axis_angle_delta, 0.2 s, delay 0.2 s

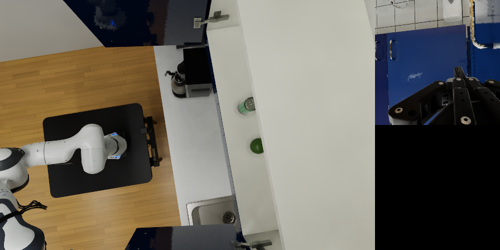R 192 -447 765, 90 -26 -34, 28 96 2, 0. Camera 492 -24 1394, 1 7 -100, 99 -16 0

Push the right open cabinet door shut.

position: 5.1 1.7 1.5; rotation: -0.10 0.02 1.00 9.9
